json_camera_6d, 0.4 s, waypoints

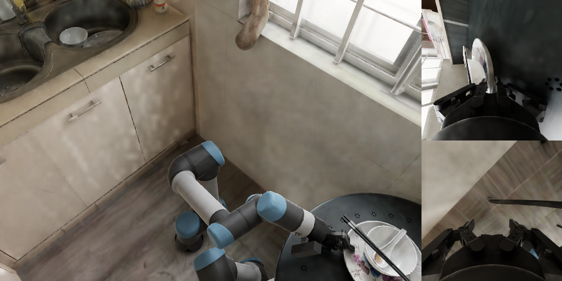R 467 438 1392, -1 58 81, 6 81 -58, 85. L 397 317 957, 84 49 24, -46 40 79, 16. Camera 1693, 0 -59 -81
{"right": {"position": [0.467, 0.438, 1.392], "rotation": [0.998, -0.040, 0.041, 0.056, 0.814, -0.579], "gripper": 0.085}, "left": {"position": [0.397, 0.317, 0.957], "rotation": [-0.298, 0.774, -0.559, -0.460, 0.397, 0.794], "gripper": 0.016}}

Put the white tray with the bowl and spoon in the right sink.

{"right": {"position": [0.467, 0.438, 1.392], "rotation": [0.998, -0.040, 0.041, 0.056, 0.813, -0.579], "gripper": 0.085}, "left": {"position": [0.396, 0.303, 0.939], "rotation": [-0.298, 0.775, -0.558, -0.353, 0.454, 0.818], "gripper": 0.016}}
